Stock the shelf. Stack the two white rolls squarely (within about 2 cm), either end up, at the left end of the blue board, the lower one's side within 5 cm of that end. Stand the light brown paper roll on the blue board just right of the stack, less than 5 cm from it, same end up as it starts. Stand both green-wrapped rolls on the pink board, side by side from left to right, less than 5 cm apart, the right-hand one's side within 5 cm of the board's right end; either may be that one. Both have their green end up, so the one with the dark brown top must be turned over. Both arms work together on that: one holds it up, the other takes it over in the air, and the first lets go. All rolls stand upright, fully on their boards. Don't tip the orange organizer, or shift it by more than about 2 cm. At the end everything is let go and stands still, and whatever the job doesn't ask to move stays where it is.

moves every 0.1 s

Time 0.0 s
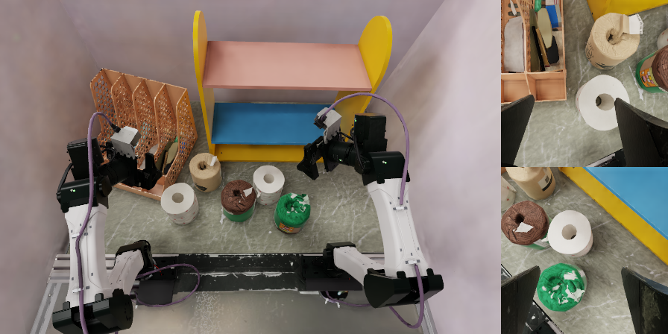C559 R545663358437555555569509571090 L429674352536555576593491463090

R497510491503500496494 L505490490502505501500
R495520482506500492494 L509480479505510503500
R495522480507500492495 L511476477506511503500
R496518481511501491500 L514468475508514503500
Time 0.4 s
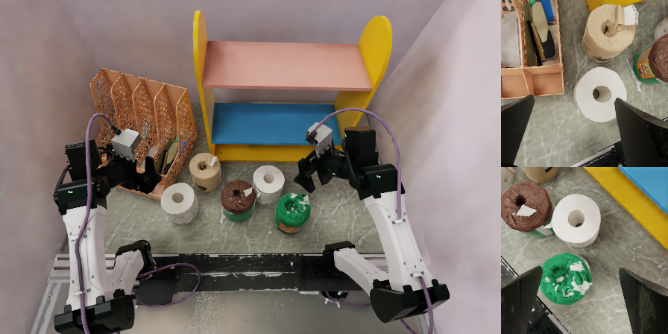C559 R543670350439559553567503574085 L430672348538556573591492459090

R497517485514503490500 L517464473510516503500
R497520488513504489500 L517467474509516503500
R496522486514504489500 L514477481506513502500
R499520489515507489500 L512485487504510500500
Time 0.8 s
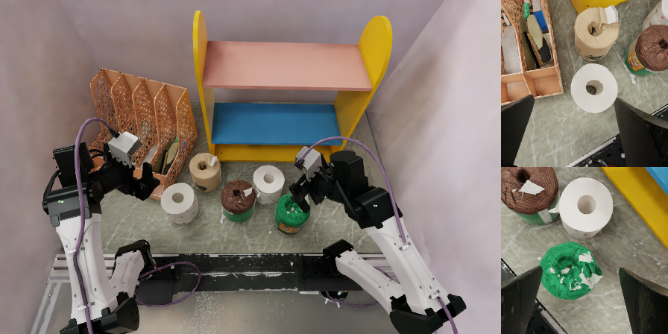C559 R540679340443560556563488577085 L433665342543553573587498450090

R500519492514508491500 L509490493503507499500
R500519492514509491500 L507491496503505499500
R502516495514511492500 L506490498504504499500
R502514496514512493500 L505489499504504499500
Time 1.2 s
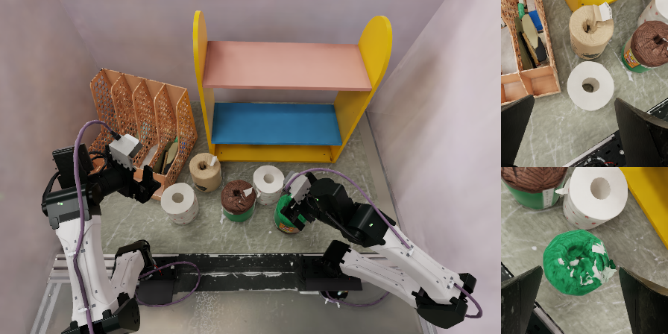C559 R538688333449562559557473578085 L434665341545553572585498448090

R502508499512512496500 L505490499504504499500
R505505503511513498500 L503492500503502500500
R506503505510513500500 L502497500
R505504503508511499500
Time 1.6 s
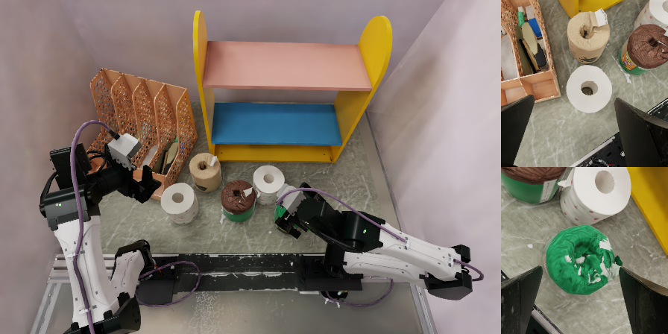C559 R537692330454560566557463573085 L434662341547550572584499446090

R504503502507509500500
R504502502506508499500
R504504502505507498500
R504506501505507497500
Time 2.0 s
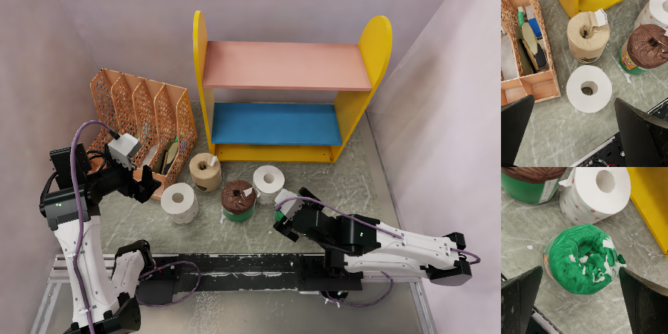C559 R537694329455557569558460571085 L434662341547550572584499446090

R504507500505506497500
R505505501504506498500
R505502504503506499500
R506499506503506500500
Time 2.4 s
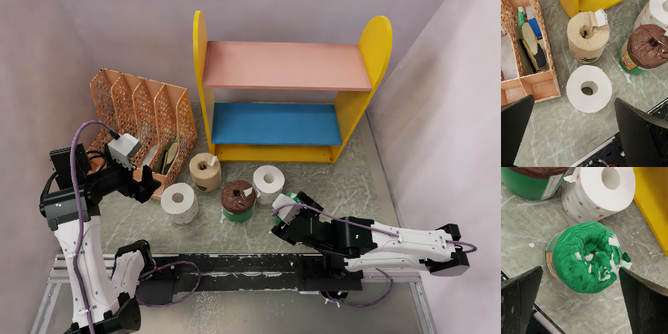C559 R536695327456557569557458570085 L434662341547550572584499446090

R505499506503506500500
R505499506503505499500
R505499506503505499500
R504499504502504499500
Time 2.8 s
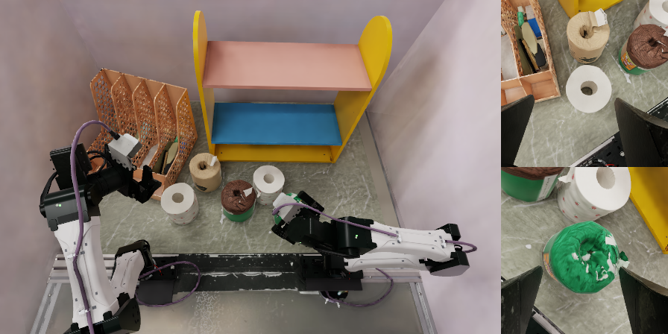C559 R537695328458556572560457568085 L435662341547551572584499446090

R503500503502503499500
R502500502
hold
hold
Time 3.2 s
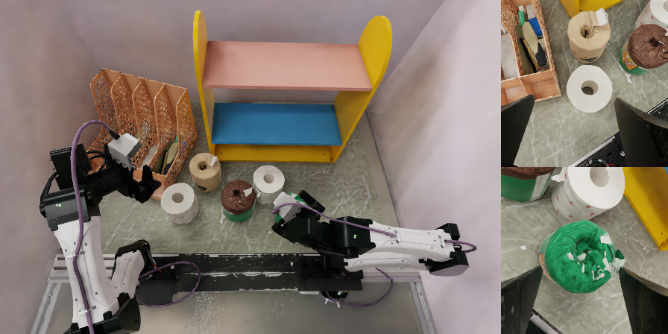C559 R538695329461555574561456566085 L434662341547551573584499446090

hold
hold
R494510501
R489519503
R486525504
